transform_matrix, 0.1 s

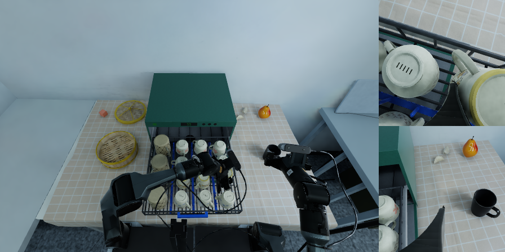R 232 -333 329, 84 -12 -53, -14 -99 2, 84. L 203 -152 181, 18 -48 -86, -94 -34 -1, 55. Camera -97 12 897, 62 0 -78, 2 -100 2
right matrix: 0.527 -0.136 0.839 0.232 -0.058 -0.991 -0.124 -0.333 0.848 0.017 -0.530 0.329; gripper: 0.084
left matrix: 0.288 -0.941 0.179 0.203 -0.811 -0.339 -0.477 -0.152 0.509 -0.007 -0.860 0.181; gripper: 0.055

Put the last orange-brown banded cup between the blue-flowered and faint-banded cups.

right gripper: 0.085
left matrix: 0.314 -0.931 0.183 0.203 -0.804 -0.364 -0.470 -0.150 0.505 0.001 -0.863 0.156; gripper: 0.044
